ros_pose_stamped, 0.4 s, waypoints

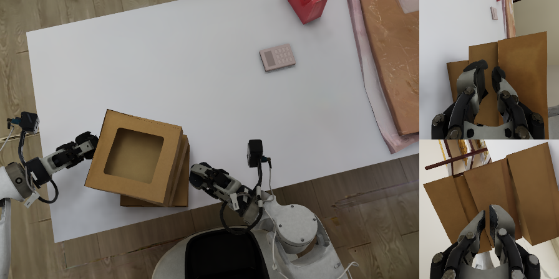R 347 39 128, 67 70 -24, -32 -3 -95, 6. L 440 252 140, 43 -86 -29, -15 -39 91, 7. Camera 245 22 881, 21 -3 -98, -16 -99 0
right_pose: {position: {x: 0.3475, y: 0.0390, z: 0.1277}, orientation: {x: -0.697, y: 0.369, z: -0.164, w: 0.592}}
right_gripper: {position: 0.0057}
left_pose: {position: {x: 0.4403, y: 0.2519, z: 0.1403}, orientation: {x: 0.802, y: 0.060, z: 0.224, w: 0.550}}
left_gripper: {position: 0.0068}

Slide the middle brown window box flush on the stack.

right_pose: {position: {x: 0.3483, y: 0.0362, z: 0.1169}, orientation: {x: -0.691, y: 0.392, z: -0.137, w: 0.592}}
right_gripper: {position: 0.0058}
left_pose: {position: {x: 0.4397, y: 0.2530, z: 0.1309}, orientation: {x: 0.813, y: 0.058, z: 0.229, w: 0.532}}
left_gripper: {position: 0.0054}
